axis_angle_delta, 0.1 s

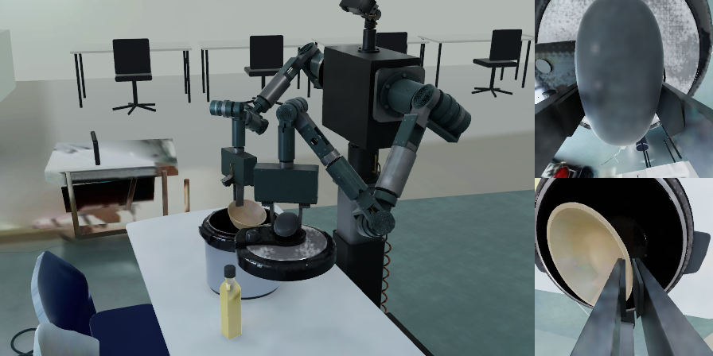R 438 33 262, 4 6 -100, 16 -98 -6, 6. L 431 411 342, -1 0 -100, -88 47 1, 57. Camera 939 1680 966, -32 -88 -34, -94 34 0

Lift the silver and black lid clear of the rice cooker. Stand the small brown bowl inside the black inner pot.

right position: 0.1 1.2 -2.2; rotation: -0.85 -0.52 0.10 5.9; gripper: 0.0
left gripper: 1.6
